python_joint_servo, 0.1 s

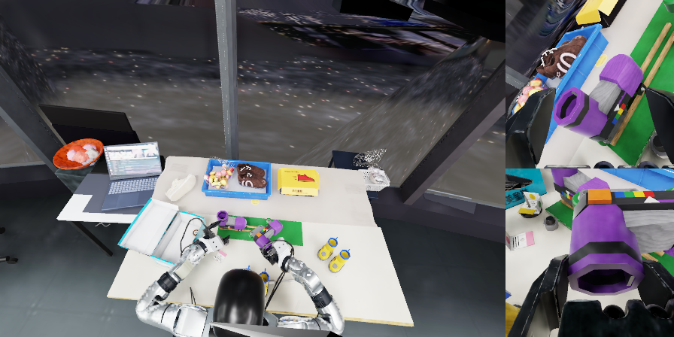R joints -27 -51 9 -35 64 53 1, 305 -63 130, 63 65 -43, 71 -70 -2, 50. L joints -17 63 -16 -24 -17 12 -13, 349 125 144, 82 -53 -21, -52 -53 -67, 69. Camera -85 -15 1019, 67 5 -74, 11 -99 3
right.servo_j([-0.468, -0.893, 0.151, -0.619, 1.121, 0.926, 0.025])
right.gripper.move(0.050)
left.servo_j([-0.301, 1.103, -0.275, -0.427, -0.292, 0.217, -0.232])
left.gripper.move(0.069)

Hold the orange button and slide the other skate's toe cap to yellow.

right.servo_j([-0.465, -0.932, 0.136, -0.629, 1.084, 0.860, 0.174])
right.gripper.move(0.009)
left.servo_j([-0.232, 1.118, -0.458, -0.659, 0.175, 0.301, 0.009])
left.gripper.move(0.070)
